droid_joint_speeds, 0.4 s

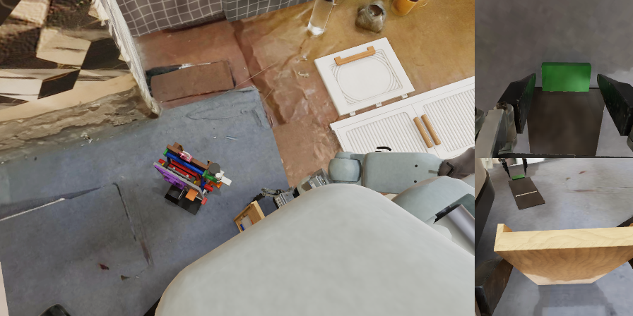R joints -71 35 -20 87 14 29 -34, 180 -93 141, 8 89 -45, 100 -8 2, 95. L joints 6 -30 119 -100 134 -21 19, 72 369 19, -1 2 -100, 96 28 0, 56. Camera 98 18 1202, 25 -15 -96, -52 -85 0

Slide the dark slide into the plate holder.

[0.00, 0.00, 0.00, 0.00, 0.00, 0.00, 0.00, 0.18, 0.02, -0.02, -0.01, 0.02, -0.01, 0.00, 0.01, 0.69]
